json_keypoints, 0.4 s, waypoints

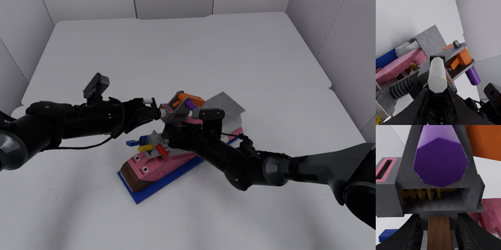R 426 36 178, 75 62 -22, 47 -74 -49, 30. L 405 91 249, 47 -73 -49, -20 -63 75, 15. Camera 7 37 688, 63 -5 -77, -8 -100 0
{"right": {"points": [335.6, -38.5, 204.2, 414.2, 54.5, 190.0, 437.5, 17.7, 165.7]}, "left": {"points": [348.1, 178.9, 307.9, 401.5, 79.9, 262.5, 408.3, 101.8, 236.3]}}

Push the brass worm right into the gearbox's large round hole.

{"right": {"points": [335.5, -38.4, 204.2, 421.1, 43.5, 182.7, 430.4, 28.8, 172.9]}, "left": {"points": [349.2, 177.6, 306.5, 403.9, 83.1, 255.7, 408.0, 95.7, 240.7]}}
